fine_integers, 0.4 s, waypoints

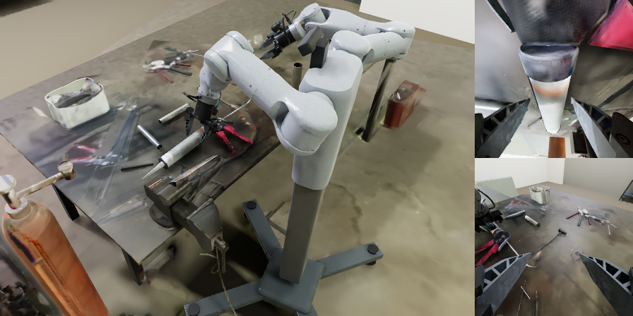R 360 -396 214, 75 31 -59, 39 -92 1, 82. L 453 29 48, 19 43 -88, -96 28 -7, 69. Camera -146 913 963, 30 -65 -70, -91 -42 0
36014,-39575,21437,-26013,-5380,-13321,8193,45268,2897,4795,-16328,21357,3226,6865

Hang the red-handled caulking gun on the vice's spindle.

36014,-39575,21437,-26013,-5380,-13321,8193,45307,3254,3244,-16452,21432,3225,6793
